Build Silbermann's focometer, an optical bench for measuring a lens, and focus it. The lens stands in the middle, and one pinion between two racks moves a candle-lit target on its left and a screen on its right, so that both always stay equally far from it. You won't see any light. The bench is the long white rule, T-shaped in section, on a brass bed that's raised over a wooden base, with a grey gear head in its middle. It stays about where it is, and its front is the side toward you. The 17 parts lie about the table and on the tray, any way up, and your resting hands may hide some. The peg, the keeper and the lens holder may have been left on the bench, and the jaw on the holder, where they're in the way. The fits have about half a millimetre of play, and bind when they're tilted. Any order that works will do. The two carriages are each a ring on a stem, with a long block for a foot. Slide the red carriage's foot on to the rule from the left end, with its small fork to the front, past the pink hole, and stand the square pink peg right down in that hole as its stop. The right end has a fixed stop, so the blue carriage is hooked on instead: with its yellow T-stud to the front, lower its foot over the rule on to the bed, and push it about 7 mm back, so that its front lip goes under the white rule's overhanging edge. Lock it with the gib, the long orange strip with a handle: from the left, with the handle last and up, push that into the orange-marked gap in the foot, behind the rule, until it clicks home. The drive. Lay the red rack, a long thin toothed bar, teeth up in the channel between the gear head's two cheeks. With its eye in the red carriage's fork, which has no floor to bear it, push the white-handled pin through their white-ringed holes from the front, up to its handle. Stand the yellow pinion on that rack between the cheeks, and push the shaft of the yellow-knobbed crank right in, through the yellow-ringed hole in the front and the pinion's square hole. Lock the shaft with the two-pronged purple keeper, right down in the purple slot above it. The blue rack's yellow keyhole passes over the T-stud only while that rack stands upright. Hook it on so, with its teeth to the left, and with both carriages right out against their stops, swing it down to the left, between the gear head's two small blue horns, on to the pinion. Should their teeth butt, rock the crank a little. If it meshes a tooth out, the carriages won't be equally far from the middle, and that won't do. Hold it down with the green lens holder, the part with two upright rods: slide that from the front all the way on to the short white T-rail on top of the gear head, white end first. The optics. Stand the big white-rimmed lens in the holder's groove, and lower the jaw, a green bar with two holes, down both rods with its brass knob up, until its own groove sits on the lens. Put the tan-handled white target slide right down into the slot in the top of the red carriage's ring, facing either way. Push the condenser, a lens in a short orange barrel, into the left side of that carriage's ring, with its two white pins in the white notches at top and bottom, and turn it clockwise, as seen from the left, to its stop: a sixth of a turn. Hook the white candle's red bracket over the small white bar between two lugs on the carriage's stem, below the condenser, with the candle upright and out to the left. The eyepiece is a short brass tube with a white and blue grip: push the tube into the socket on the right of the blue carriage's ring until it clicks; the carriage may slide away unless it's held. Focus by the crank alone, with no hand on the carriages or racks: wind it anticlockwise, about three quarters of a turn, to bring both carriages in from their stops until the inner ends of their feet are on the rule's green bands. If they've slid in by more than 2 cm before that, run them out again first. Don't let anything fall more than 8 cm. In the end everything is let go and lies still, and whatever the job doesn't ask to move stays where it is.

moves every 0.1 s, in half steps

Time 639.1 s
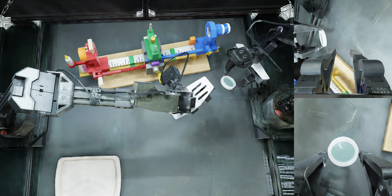C575 R567701319450577461457518589056 L544687302554579528436561453024

R464484458483488521490
R468488458483492523490
R466492456482492529490
R474494465487494523490
R472494469489498523490
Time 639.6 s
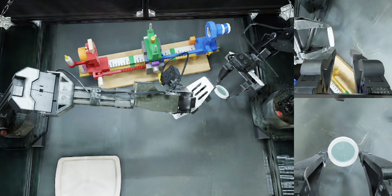C575 R560699311440563450448517583056 L544687302554579528436561453024

R471494471489500523490
R473494471489500523490
R481496479491500516490
R485496483493500516490
R485496483493502516490
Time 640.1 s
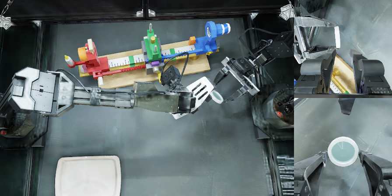C575 R555699306432551447445513582056 L544687302554579528436561453024

R485494483493502514490
R487494483495502514490
R489494485495502512490
R489496487495502512490
R489496485495502512490
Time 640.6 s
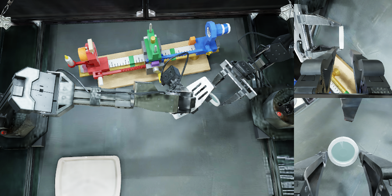C575 R552698304427543447445509583056 L544687302554579528436561453024

R493496488496502508490
R497496490496500504490
R500496494
R500496496
R500498494
R500498496
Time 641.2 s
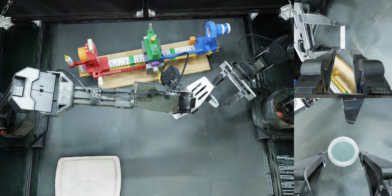C575 R552698303426541447445509583056 L544687302554579528436561453024

R500496496
R500496494
R500496496
R500496494
R500496496
R500496496
R500496496
R500496496
R500496496
R500498496
hold
R500498496
R500498496
R500498496
R500498496
hold
R500498496
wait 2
L504502502
L508508506
L512510509
L514506509
L514504509
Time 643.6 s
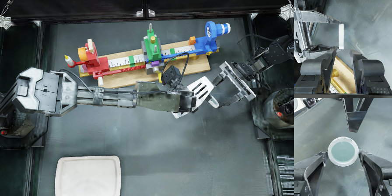C575 R552698302426540446445509583056 L545690304553580528435560452024

L516504507
L516504505
L516502505
L514502505
L516502505
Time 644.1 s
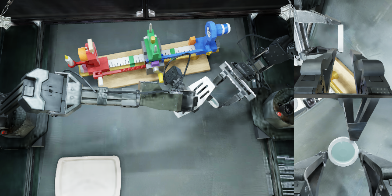C575 R552698302426540446445509583056 L546693305553580528435560452023

L516504505
L516502503
L514504503
L516502507
L514498505
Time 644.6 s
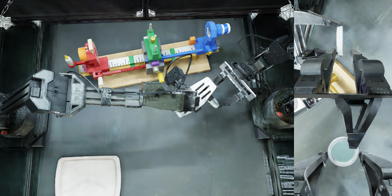C575 R552698302426540446445509583056 L548696305553580528435560452023

L512494503
L510496503
L510494499
L508492498
L508488498
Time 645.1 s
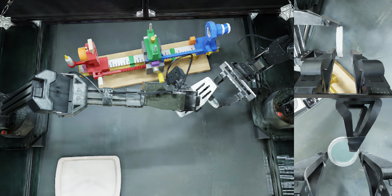C575 R552698302426540446445509583056 L549697306553580528435560452023

L508488498
L506490498
L506490498
L506490498
L506490498
L506490498
L506490498
L504492500
L502496502
L502496500
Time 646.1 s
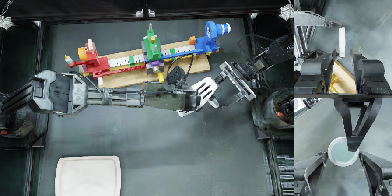C575 R552698302426540446445509583056 L549696306554579528436560453023

hold
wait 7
L500500500500498502477
L500500500500498500477
L500502500500500500490
L500502500500500500492
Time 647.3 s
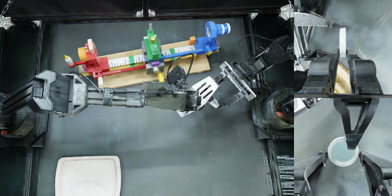C575 R552698303426540446445509583056 L549695306553580528436560453008

L500502500500500500492
L502500500500500500492
hold
hold
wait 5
R500498500500500500514
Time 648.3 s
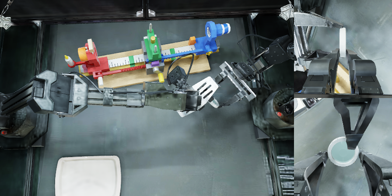C575 R552698303426540446445509583056 L549695306553580528436560452008

R500498500500500500511
R500498500500500500509
hold
L498502500
L498502500
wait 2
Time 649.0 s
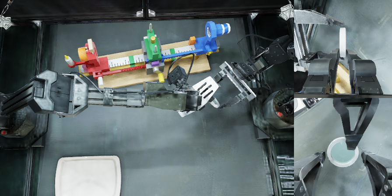C575 R552698302426540446445509583064 L550695306554579528436560453008

hold
L498504500
hold
hold
hold
L496504502
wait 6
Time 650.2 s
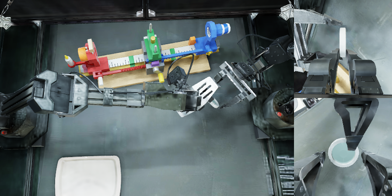C575 R552698302426540446445509583064 L549696306553580528435560453008

hold
L500496500
L502494500
R514494507 L500496500
R525488513 L502494500
R526470531502502502493 L502496500
R522456539502502502493 L502494500
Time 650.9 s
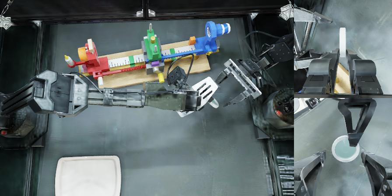C575 R555694305426540446445510583060 L549696306553580528435560453008

R504436536504500502481 L500496500
R489426527504496500484 L502494500
R485434517504496502491 L502496500
R477436513508492500491 L500472460496506496493
R473432511510488499492 L500442420492512494493
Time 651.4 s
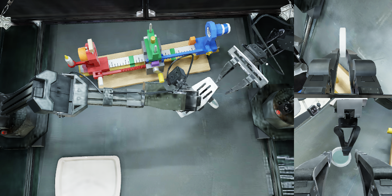C575 R554681309427542445444510582038 L549695304554580527436560452008

R475450513514482497495 L495436400490514493493
R481474515518480495500 L492442385490518495493
R487490517516482493500 L487458395490516499493
R487496519518482493500 L485460407490516499493
R487502523522482493500 L482460413490514499493
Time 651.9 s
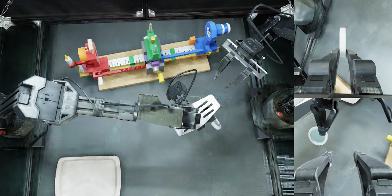C575 R552677311438552441433505574036 L547687285557581516432557454008

R487504525522480493500 L480460413490514499493
R485502527524480493500 L479458409490516499493
R485502527524480495500 L477456407490516499493
R482500529524482495500 L475456407490516499493
R485498521516488497500 L481468433492512498493
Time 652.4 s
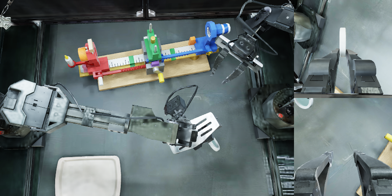C575 R551678315450564442423498564036 L543680268557582505427553457008

R483498523518488497500 L479468435492512498493
R481498527520486497500 L475466431492514500493
R479498529524482497500 L472458420490516499493
R481496523518486499500 L475466431492512500493
R479494525518488499500 L473468431492512500493
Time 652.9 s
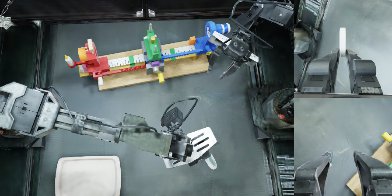C575 R549678318459573446416494555036 L539675256557582496424551460008

R477494529522486499500 L468468428492514500493
R472492531524484499500 L464460418490516499493
R477492525518488501500 L471468434492512500493
R475492527518488501500 L467468434492514500493
R472490531522488499500 L463466432492514500493
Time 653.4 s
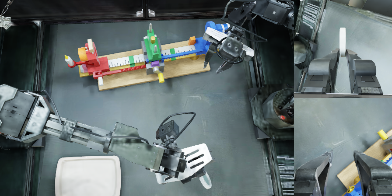C575 R546678323467581452411489544036 L533669244556581486421549463008

R466488534526484499500 L458460424490516499493
R473490525520488501500 L465468434492514500493
R471486527520490503500 L463470436492514502493
R466484532524488503500 L459468434492516502493
R460482534526486503500 L452462425490518501493
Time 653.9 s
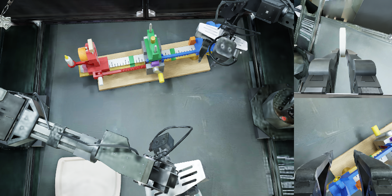C575 R542677328472588462407485533036 L527663232554581477417546468008

R467484524520490503500 L461470438492514500493
R465482524520490503500 L457472440492514500493
R460478530524488503500 L453468438492514502493
R454476532526486505500 L447462431490516501493
R465480524520490505500 L457470442492514500493
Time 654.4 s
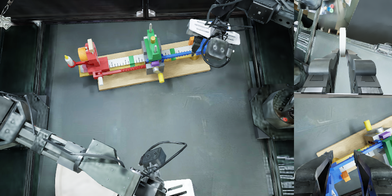C575 R536674333476593473404482522036 L518657220551579467414544473008

R463476524522490505500 L453470442492516500493
R457472528524488505500 L449470441492516502493
R449468527528486507500 L441464435490518501493
R459474522520490507500 L451472443492514502493
R457470522522490507500 L451474445492514502493
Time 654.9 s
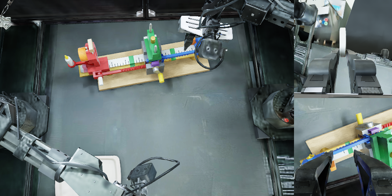C575 R530671338477596486403479511036 L509651210547578458412542478008

R453468524524488507500 L445472445492516504493
R443460523528486509500 L435466439490518503493
R455468518522490509500 L449472449492516502493
R453464516522490509500 L447474449492516502493
R449460519524490509500 L440472451492516504493
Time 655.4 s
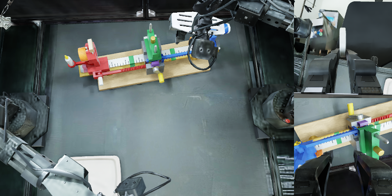C575 R522666341476597499403476499036 L499645201542576450410540485008

R441452521527488511500 L431466446490518503493
R453460514522490509500 L442476453492516502493
R447452513523490511500 L442476457494516502493
R435442515529488514500 L436474459494518504493
R437442513527488515500 L440472463494516504493
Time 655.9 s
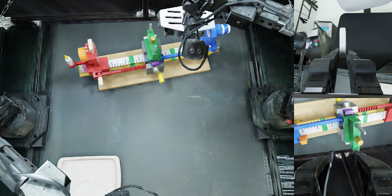C575 R513659344472595513405473486036 L488638194536573442408539492008

R433438509529486516500 L454484490498512502493
R431434509531488516500 L473498521504506502493
R440440505527490513500 L487502527504502502493
R452458502520492507500 L504512546510498503493
R462472504516494503500 L513524563514496503493
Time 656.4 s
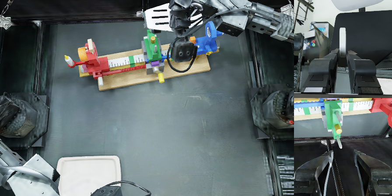C575 R503651346467590527407473475036 L484638198533576444408538497008

R466478504514496499500 L518528575516494501493
R474496499508498492500 L520526581516494501493
R484512497503502486500 L516528581518494503493
R492522500501504482500 L514530581518494505493
R490508499501502490500 L505522552512496503493
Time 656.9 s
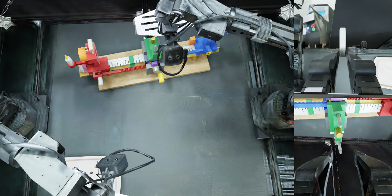C575 R501657345479593529404486475036 L487643216536582456408538497008

R494506498500502492500 L503522552512496505493
R496508498501504490500 L503524560514496505493
R498518496501504486500 L506528576518494505493
R494508498500502492500 L505522558512496505493
R492498498500500496500 L501522558512496505493
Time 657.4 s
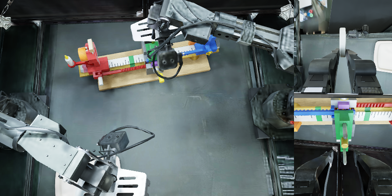C575 R502663345492596528402498479036 L489646229536587465407537497008

R492492500502500498500 L497524564514496507493
R492496500502500498500 L496526578516494507493
R490490499 L499522560512494505493
R488484499 L497522560512494507493
R488480499502500506500 L491526564516496509493
